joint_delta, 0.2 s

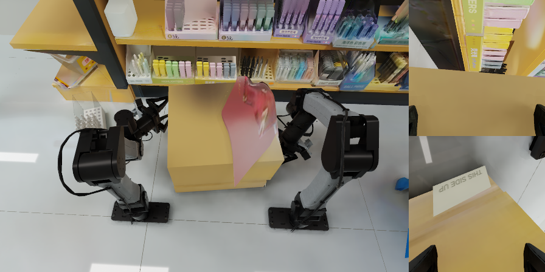R joints 3 100 68 -88 -28 87, 188 -187 110, -47 44 -77, -87 -10 48, 69. L joints 10 90 19 65 49 -89, 355 206 154, 77 -64 -7, 10 0 100, 92. Camera -166 40 857, 50 3 -87, 5 -100 0

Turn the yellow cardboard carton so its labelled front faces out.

R518502491466407527499 L478535531516604501499
